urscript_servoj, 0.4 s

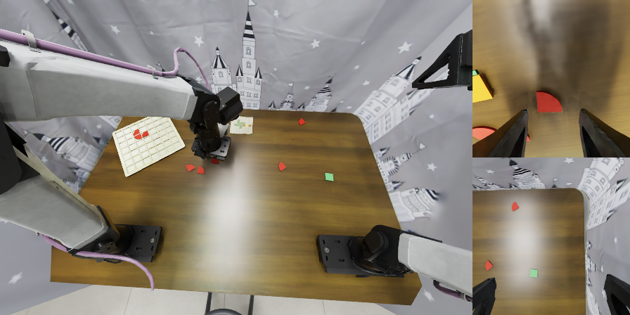R joints -13 75 91 -79 -6 -11, 277 -359 299, 46 0 -89, -2 -100 -1, 90. L joints -42 110 71 -50 0 -31, 252 85 32, 0 0 -100, -18 -98 0, 43. Camera 30 -3 480, 45 4 -89, 5 -100 -2
servoj([-0.2327, 1.3150, 1.5878, -1.3821, -0.1046, -0.1878]) # right
rq_move(0) # right
servoj([-0.7348, 1.9223, 1.2305, -0.8787, -0.0019, -0.5470]) # left
rq_move(132) # left

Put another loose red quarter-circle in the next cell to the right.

servoj([-0.7307, 1.9459, 1.1798, -0.8217, 0.0045, -0.5603]) # left
rq_move(131) # left
